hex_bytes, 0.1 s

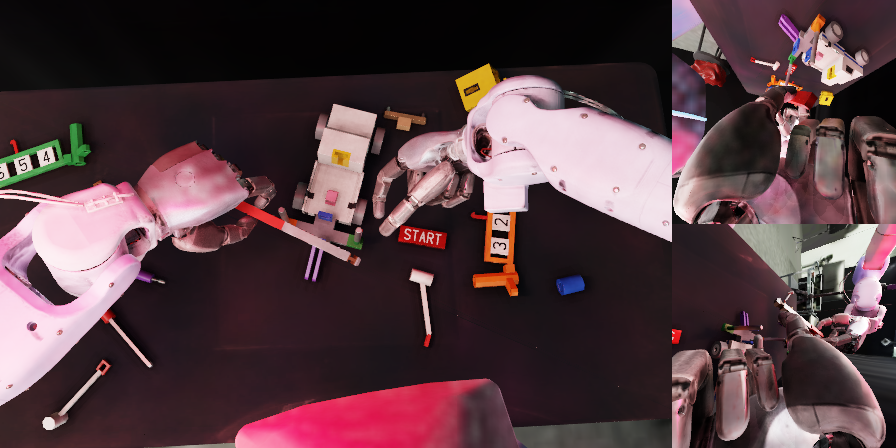R 68 756 164, -48 48 -73, 6 -81 -58, 43, tips -55 -62 201, -51 -115 201, -28 -75 101, -8 -76 93, 11 -84 84. L -98 712 163, 37 93 3, 44 -21 87, 11, tips -44 85 191, -43 104 190, -28 79 97, -7 80 91, 12 87 82. Camera 946, 0 98 20, 100 0 0

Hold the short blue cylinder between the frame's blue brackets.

8467F17FE8448397DF845800800800800800800800800800800800800800800800800800800800800800FFF800800800800800800800800800800800800800800800
